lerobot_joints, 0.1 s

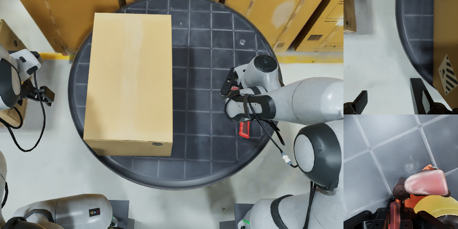R joints -11 9 18 -147 -7 155 -52, 447 -238 41, 1 1 -100, 91 -42 0, 16. L joints 11 -31 12 -147 7 116 18, 347 467 272, 0 0 -100, 0 -100 0, 89. Camera -15 32 1179, 35 0 -94, 3 -100 1
{"right_j1.pos": -10.6, "right_j2.pos": 9.5, "right_j3.pos": 18.4, "right_j4.pos": -146.7, "right_j5.pos": -6.8, "right_j6.pos": 155.2, "right_j7.pos": -51.7, "right_grip.pos": 18, "left_j1.pos": 10.9, "left_j2.pos": -30.5, "left_j3.pos": 12.2, "left_j4.pos": -146.8, "left_j5.pos": 7.5, "left_j6.pos": 116.0, "left_j7.pos": 17.9, "left_grip.pos": 99}

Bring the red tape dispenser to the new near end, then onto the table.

{"right_j1.pos": -11.2, "right_j2.pos": 4.5, "right_j3.pos": 19.7, "right_j4.pos": -146.4, "right_j5.pos": -3.5, "right_j6.pos": 150.0, "right_j7.pos": -53.6, "right_grip.pos": 0, "left_j1.pos": 10.9, "left_j2.pos": -30.5, "left_j3.pos": 12.2, "left_j4.pos": -146.8, "left_j5.pos": 7.5, "left_j6.pos": 116.0, "left_j7.pos": 17.9, "left_grip.pos": 99}
